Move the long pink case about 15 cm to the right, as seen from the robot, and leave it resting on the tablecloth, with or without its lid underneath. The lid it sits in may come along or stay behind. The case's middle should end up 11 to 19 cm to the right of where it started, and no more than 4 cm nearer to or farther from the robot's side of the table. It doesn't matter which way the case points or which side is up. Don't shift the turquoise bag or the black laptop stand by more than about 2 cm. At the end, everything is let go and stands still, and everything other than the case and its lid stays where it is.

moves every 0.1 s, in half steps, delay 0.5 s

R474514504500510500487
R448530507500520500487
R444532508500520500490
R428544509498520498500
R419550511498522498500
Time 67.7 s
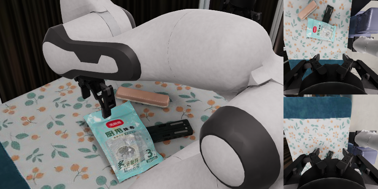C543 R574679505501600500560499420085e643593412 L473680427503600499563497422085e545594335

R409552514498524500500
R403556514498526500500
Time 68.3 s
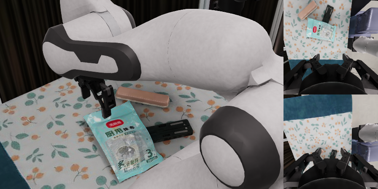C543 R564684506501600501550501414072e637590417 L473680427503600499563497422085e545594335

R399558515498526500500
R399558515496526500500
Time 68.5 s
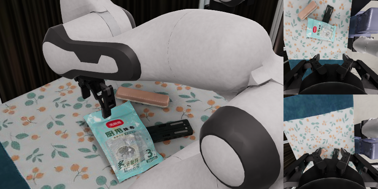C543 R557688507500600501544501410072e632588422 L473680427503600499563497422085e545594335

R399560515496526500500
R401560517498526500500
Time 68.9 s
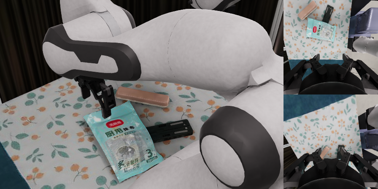C543 R546694509501600501534501406072e624586431 L473680427503600499563497422085e545594335

R405566518500526498500
R407570518500526498500
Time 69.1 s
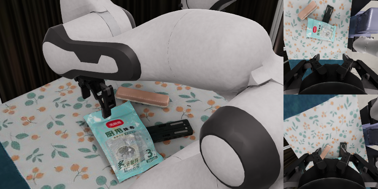C543 R538699509500600500527500404072e618585438 L473680427503600499563497422085e545594335

R407574516500526498500
R409576516500524500500
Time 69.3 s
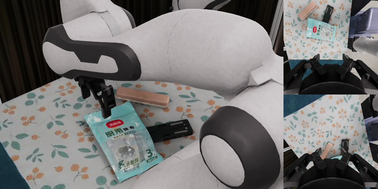C543 R531702510500600500521500402072e613586443 L473680427503600499563497422085e545594335

R415584516500524500500
R423584515500524500500
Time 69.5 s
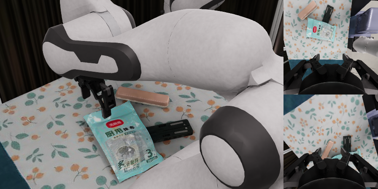C543 R525706511500600500514500401072e608587448 L473680427503600499563497422085e545594335

R435580514500522500500
R445570514500518500500
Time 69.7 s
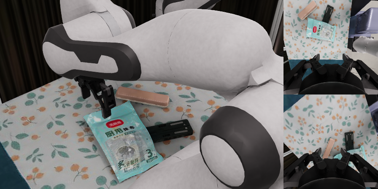C543 R519711512500600500508500400072e604589454 L473680427503600499563497422085e545594335

R461548513502512500500
R471542512502514500500
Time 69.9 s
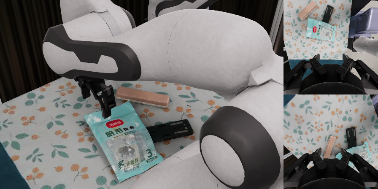C543 R514715512500600500502500400072e599591459 L473680427503600499563497422085e545594335

R477536512504514500500
R481536511504514500500
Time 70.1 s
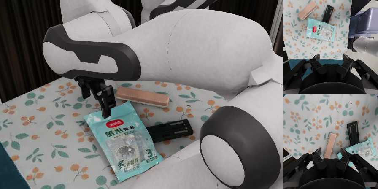C543 R510719512500600499498499400072e596593462 L473680427503600499563497422085e545594335

R483536509504514500500
R484534507502512500500
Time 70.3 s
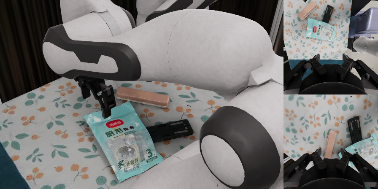C543 R506725513500600499493499400072e592596466 L473680427503600499563497422085e545594335

R486532507502510500500
R486530507502516500500
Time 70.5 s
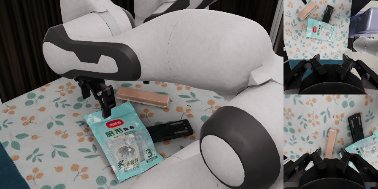C543 R505726513500600498491499400072e590597467 L473680427503600499563497422085e545594335

R488530507504522500500
R488528507504522500500
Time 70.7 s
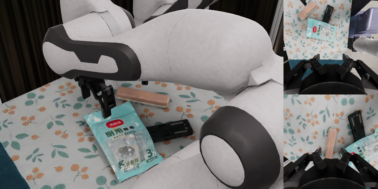C543 R504728513500600499487499401072e589598468 L473680427503600499563497422085e545594335

R490522507504516500500
R490518507502510500500
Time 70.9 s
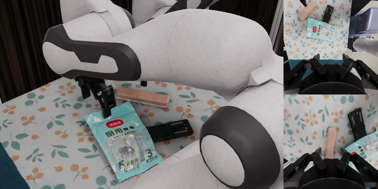C543 R504730513500600499485499401072e588599469 L473680427503600499563497422085e545594335

R492514507
R492512507
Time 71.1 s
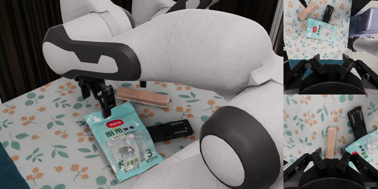C543 R503731514500600499480499402072e587600469 L473680427503600499563497422085e545594335

R492512507
R492512505
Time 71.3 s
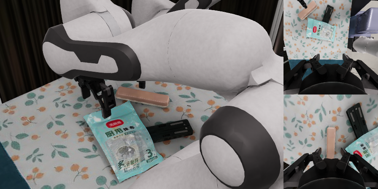C543 R503732513500600499475499403072e587600469 L473680427503600499563497422085e545594335

R494512504
R496510502
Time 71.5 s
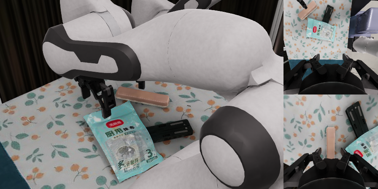C543 R503733514500600499474499403072e586600470 L473680427503600499563497422085e545594335

R498506502
hold
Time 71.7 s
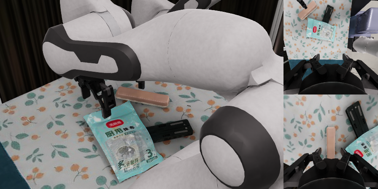C543 R503733514500600499474499404072e586600470 L473680427503600499563497422085e545594335

hold
R500496500
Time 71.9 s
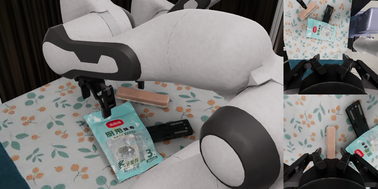C543 R502733514500600499473499404072e586601470 L473680427503600499563497422085e545594335

hold
hold
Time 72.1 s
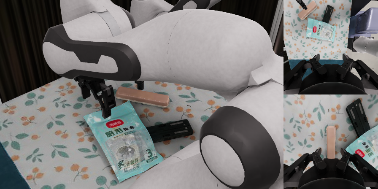C543 R502734514500600499473499404072e585601470 L473680427503600499563497422085e545594335

hold
hold
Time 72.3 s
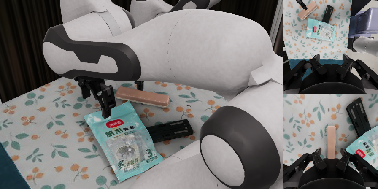C543 R502735514500600499473500404072e585602470 L473680427503600499563497422085e545594335

hold
hold
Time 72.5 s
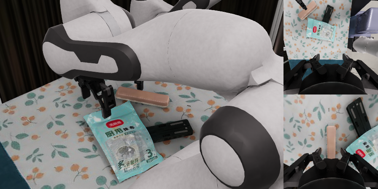C543 R502734514500600500473500404072e585602471 L473680427503600499563497422085e545594335

hold
R502522498
R502542498
R500558498
R500554498
R500552498
R498544498
R498538500
R496534500
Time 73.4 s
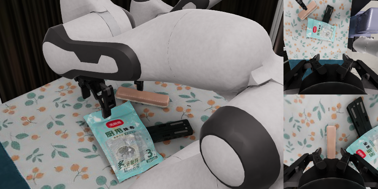C543 R502736514500600500473500404072e584602471 L473680427503600499563497422085e545594335

R496530502
R496528502
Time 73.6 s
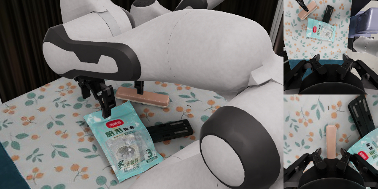C543 R502741514501600499473500404072e582604473 L473680427503600499563497422085e545594335

R494528502
R494528504
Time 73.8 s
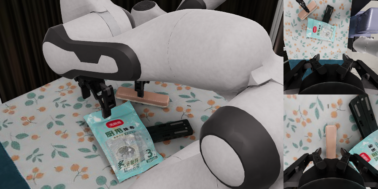C543 R502744514501600499473500404072e581605473 L473680427503600499563497422085e545594335

R494524504
R494518504
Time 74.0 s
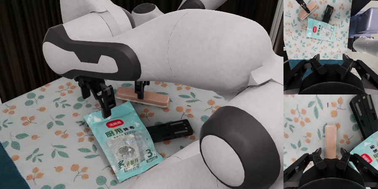C543 R502745513501600499473500404072e580606474 L473680427503600499563497422085e545594335

R492512505
R492508505
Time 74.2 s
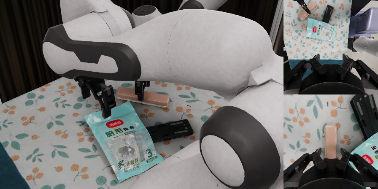C543 R502747513501600499473500404072e580607474 L473680427503600499563497422085e545594335

R492506505
R494508504
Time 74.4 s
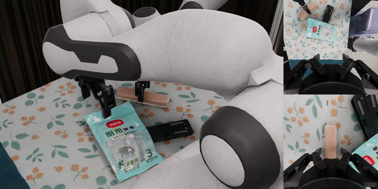C543 R503748513501600499473500404072e579608475 L473680427503600499563497422085e545594335

R496508504
R496506504
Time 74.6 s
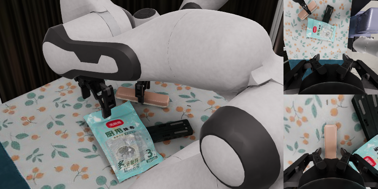C543 R503749513501600499473500404072e579608475 L473680427503600499563497422085e545594335

R498504502
hold
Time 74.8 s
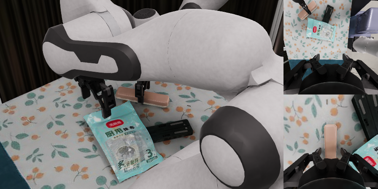C543 R502749513500600499473500404072e579608475 L473680427503600499563497422085e545594335

hold
hold
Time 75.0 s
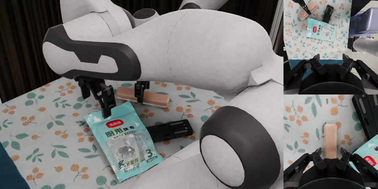C543 R502749513500600500473500404072e579608475 L473680427503600499563497422085e545594335

hold
R502498500500500500460
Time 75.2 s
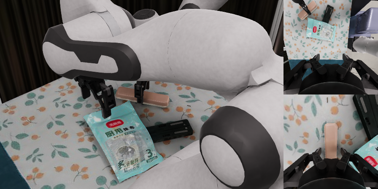C543 R502750514500600500473500404072e578609475 L473680427503600499563497422085e545594335

R502498500500500500460
R502498500500500500460
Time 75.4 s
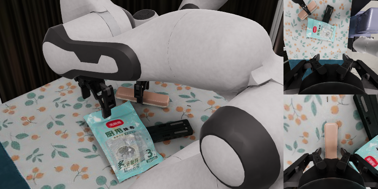C543 R502750514500600500473500404072e578609476 L473680427503600499563497422085e545594335

R502498500500500500460
R502498500500500500460
R502498498500500498460
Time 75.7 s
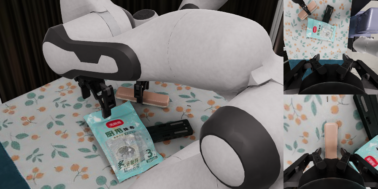C543 R502750514500600500473500404068e578609476 L473680427503600499563497422085e545594335

R502498498500500498460
R502498498500500498460
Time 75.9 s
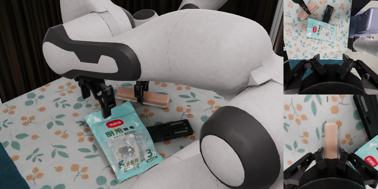C543 R502750514500600500473500404049e578609476 L473680427503600499563497422085e545594335

hold
hold
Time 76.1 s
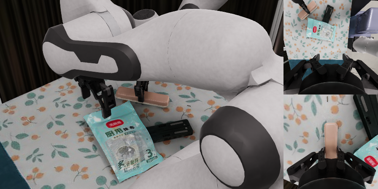C543 R501750514500600500473500404040e578609476 L473680427503600499563497422085e545594335

hold
hold
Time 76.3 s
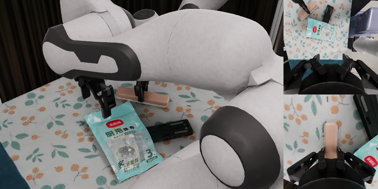C543 R501750514500600500473500404040e578609475 L473680427503600499563497422085e545594335

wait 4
R513472507
R523446516
R544444535
R561450550
R580464557
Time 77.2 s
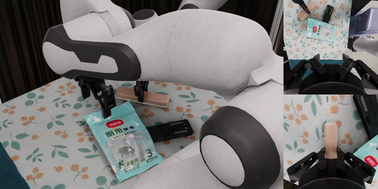C543 R501750514500600500473500404040e578609475 L473680427503600499563497422085e545594335

R569482540
R571490535
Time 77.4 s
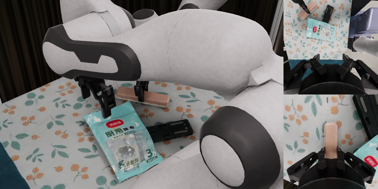C543 R502749514502600500473500404040e579608475 L473680427503600499563497422085e545594335

R568494534496496504490
R573494539496496506490
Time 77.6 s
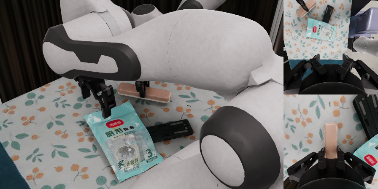C543 R505744518502600501472501404040e581606475 L473680427503600499563497422085e545594335

R558494532498496506490
R552502531499496508490
